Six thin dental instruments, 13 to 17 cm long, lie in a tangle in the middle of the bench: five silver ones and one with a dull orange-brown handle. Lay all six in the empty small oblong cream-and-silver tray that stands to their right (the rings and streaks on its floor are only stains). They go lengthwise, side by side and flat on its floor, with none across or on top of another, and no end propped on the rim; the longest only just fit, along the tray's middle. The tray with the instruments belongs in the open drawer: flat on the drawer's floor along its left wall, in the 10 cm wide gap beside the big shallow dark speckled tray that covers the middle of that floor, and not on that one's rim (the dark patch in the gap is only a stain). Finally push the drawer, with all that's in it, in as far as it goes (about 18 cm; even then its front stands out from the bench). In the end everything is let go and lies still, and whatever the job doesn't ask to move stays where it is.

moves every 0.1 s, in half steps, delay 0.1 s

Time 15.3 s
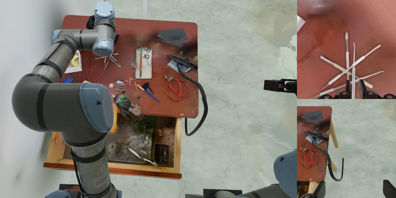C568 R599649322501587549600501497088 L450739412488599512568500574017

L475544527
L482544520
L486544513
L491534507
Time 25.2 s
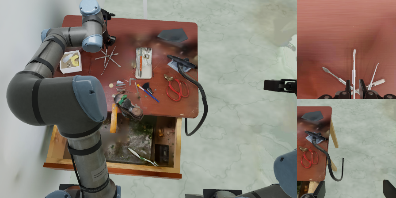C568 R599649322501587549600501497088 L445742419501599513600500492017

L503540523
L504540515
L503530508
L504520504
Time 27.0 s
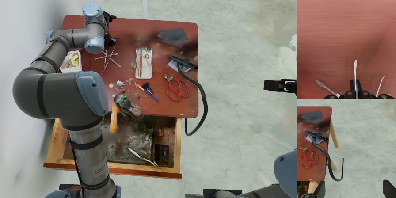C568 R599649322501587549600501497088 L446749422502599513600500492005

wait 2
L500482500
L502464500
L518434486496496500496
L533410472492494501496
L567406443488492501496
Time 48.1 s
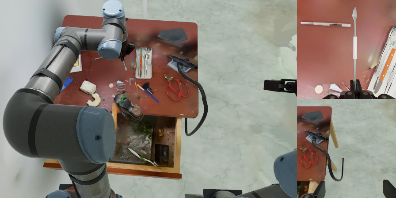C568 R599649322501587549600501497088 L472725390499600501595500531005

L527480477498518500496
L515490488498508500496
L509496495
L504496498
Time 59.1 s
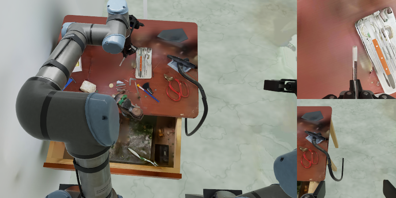C568 R599649322501587549600501497088 L473733400500600500591500459006

L532514502500486500495
L566526504500472500495
L618546505500448500495
L660562508500428500495
L660572508500428500495
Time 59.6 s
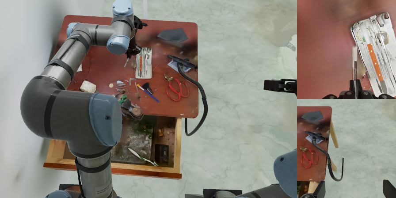C568 R599649322501587549600501497088 L480735400500600500595500468006

L646576507500434500495
L604572506500454500495
L566566504500470500495
L536550502500484500495
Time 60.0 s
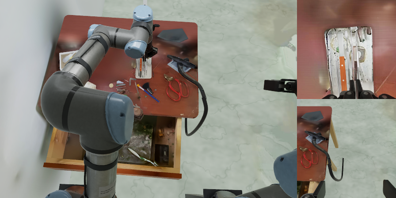C568 R599649322501587549600501497088 L497743401500600500600500495006

L518534502500492500495
L508520503
L504512502
L502508500
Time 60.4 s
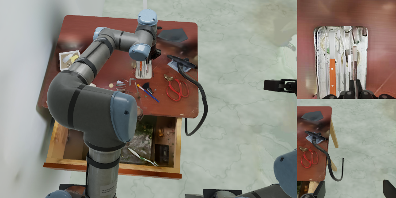C568 R599649322501587549600501497088 L500748401500600500600500500006

L502506500
hold
hold
hold
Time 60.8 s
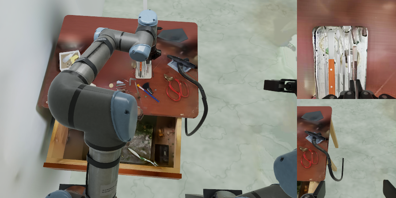C568 R599649322501587549600501497088 L501749401500600500600500500006

hold
hold
hold
L500498500500500500514
L500498500500500500508
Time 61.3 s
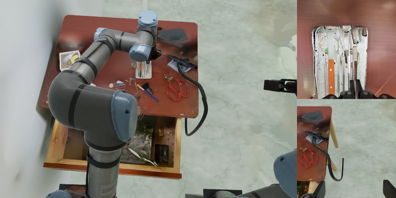C568 R599649322501587549600501497088 L501749401500600500600500500006

L500498500500500500508
L500498500500500500508
hold
hold
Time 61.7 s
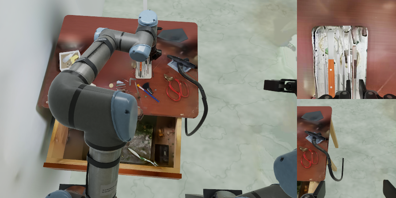C568 R599649322501587549600501497088 L501749401500600500600500500015

hold
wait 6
L505472494500500514500
L511444489501502528500
L534438470501502548500
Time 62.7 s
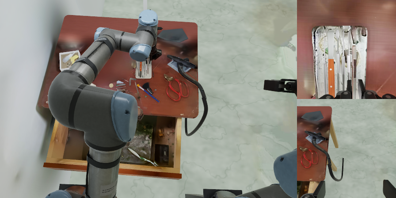C568 R599649322501587549600501497088 L501748401499600500600501500014

L554442452501504564500
L549458455500502554500
L538478464499502540500
L523490478501502524500
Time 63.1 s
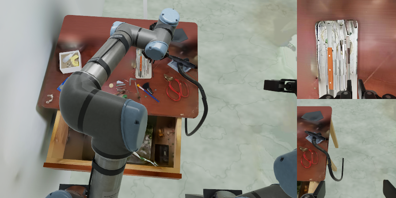C568 R599649322501587549600501497088 L506740397478597500597522499014

L511498489501502512500
L505502494499500506500
L500504498
L500506498
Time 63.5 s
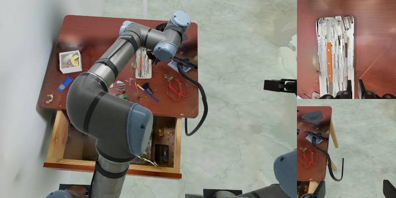C568 R599649322501587549600501497088 L508739395470596501596530499014

L498504500
hold
hold
hold
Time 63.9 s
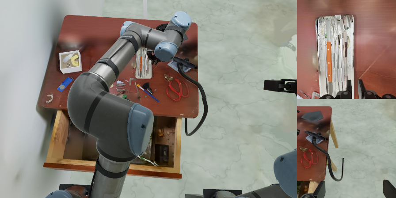C568 R599649322501587549600501497088 L508740395470595500595530499014

hold
L496514514
L493526525
L490540537
L487548545
L488546539
L487542529
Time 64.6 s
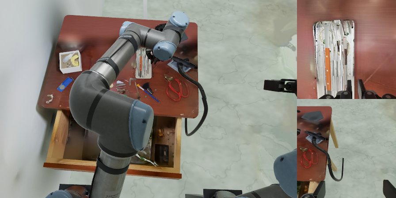C568 R599649322501587549600501497088 L507744398470595500595530499014

L488536519
L489534511
L493524507
L496518502
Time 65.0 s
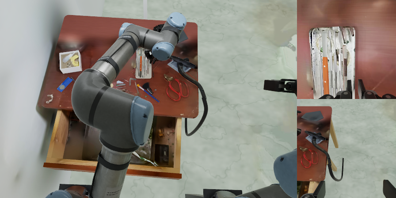C568 R599649322501587549600501497088 L505748401470596500596530499014

L496510500
L498506500
hold
hold
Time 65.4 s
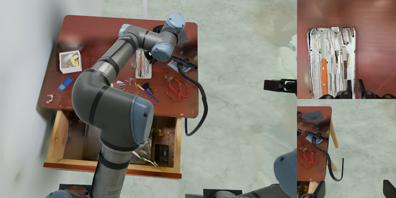C568 R599649322501587549600501497088 L505750401470596500596530499014

L500502500500500500486
L500500500500500500486
L500500500500500500486
hold
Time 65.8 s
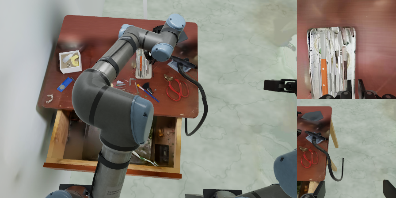C568 R599649322501587549600501497088 L505750402470595500595530499010

L500500500500500500495
hold
hold
hold
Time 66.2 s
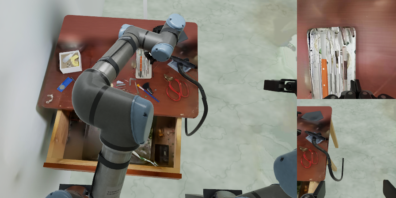C568 R599649322501587549600501497088 L505750402470595500595530499004

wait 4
L500480498
L498462498
L491436489
L486410484
L473382471
L465364458502502500497
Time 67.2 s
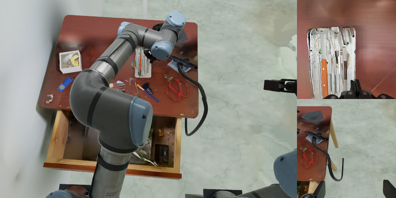C568 R599649322501587549600501497088 L504745400470595500595530499004

L447360438
L434360422
L411382395502504502497
L392404373
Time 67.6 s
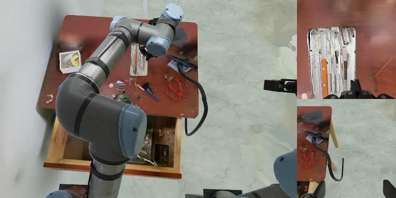C568 R599649322501587549600501497088 L498729394470595501595530498004

L374434351
L362458337500504500497
L355476328
L351488324500504500497
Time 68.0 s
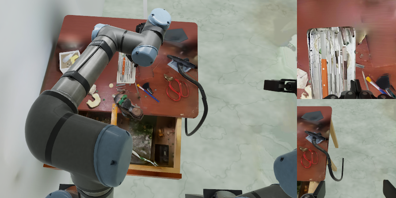C568 R599649322501587549600501497088 L484720377470595501595530497004

L349494322
L349496320
L349498320502504502497
L349498320
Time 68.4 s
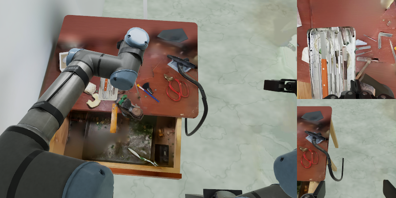C568 R599649322501587549600501497088 L466719356470595501595530496004

L351506320
L351512322502504502497
L364532336
L376550351
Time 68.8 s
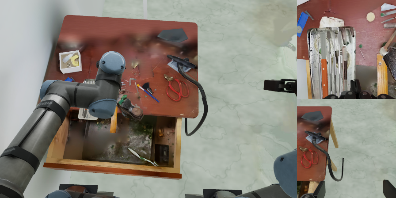C568 R599649322501587549600501497088 L448719335469595502595531494004

L396576371
L410594389
L422610405
L431622418
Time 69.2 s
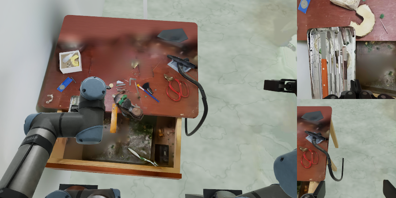C568 R599649322501587549600501497088 L434728318469595502595531494004

L443614431
L452602442
L468572460
L481546474
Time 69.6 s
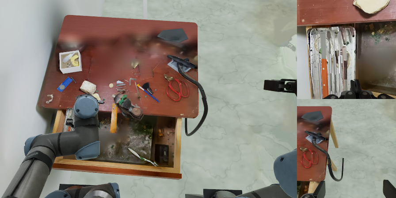C568 R599649322501587549600501497088 L427741310469595502595532494004

L489524487
L495512493
L496504498
hold
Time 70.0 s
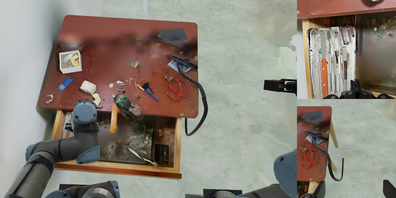C568 R599649322501587549600501497088 L425746307469595503595532494004

hold
hold
hold
hold
R479522490498500500460 L486516500
